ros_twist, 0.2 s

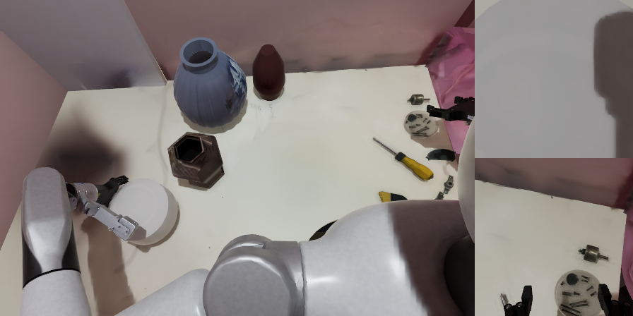R 431 -249 181, 73 24 -64, 31 -95 0, 69. L 217 650 102, 30 -1 -95, -80 54 -26, 69. Camera 5 206 844, 39 12 -91, 3 -99 -11

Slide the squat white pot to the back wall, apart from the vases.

right_twist: {linear: {x: 0.000, y: 0.000, z: 0.000}, angular: {x: 0.00, y: 0.00, z: 0.00}}
right_gripper: {position: 0.069}
left_twist: {linear: {x: -0.096, y: -0.115, z: -0.001}, angular: {x: -0.15, y: 0.07, z: 0.09}}
left_gripper: {position: 0.069}
